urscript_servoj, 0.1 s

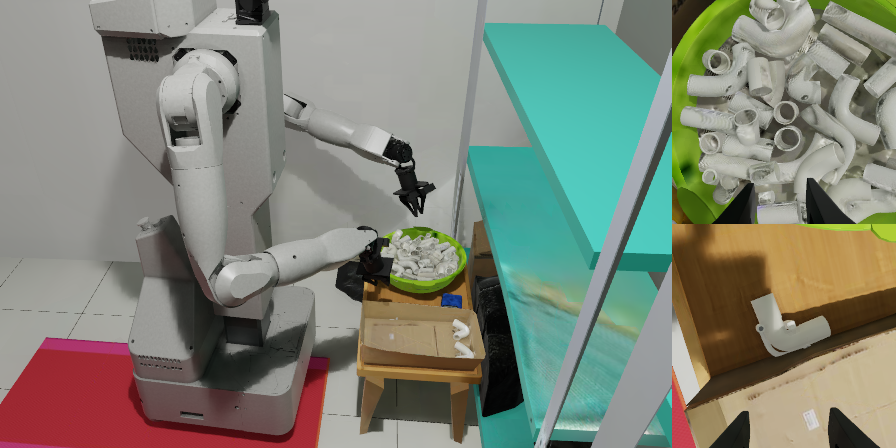R joints -8 -20 49 91 31 -46 41, 429 36 162, 25 28 -92, 96 -22 20, 36. L joints 1 43 -20 -96 0 47 38, 523 306 253, 35 -22 -91, -70 -70 -10, 24. Torso joints -450. Base. Camera 496 -1391 1350, -12 82 -56, 99 15 0
servoj([-0.1346, -0.3571, 0.8606, 1.5821, 0.5447, -0.7957, 0.7186]) # right
rq_move(153) # right
servoj([0.0132, 0.7468, -0.3527, -1.6769, -0.0086, 0.8285, 0.6638]) # left
rq_move(188) # left
set_torso([-0.450])
set_base([0.000, 0.000, 0.0000])

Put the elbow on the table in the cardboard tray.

servoj([-0.1793, -0.3358, 0.9391, 1.5339, 0.5688, -0.7836, 0.7690]) # right
rq_move(149) # right
servoj([0.0330, 0.7759, -0.3861, -1.6712, -0.0169, 0.8170, 0.7068]) # left
set_base([0.000, 0.000, 0.0001])
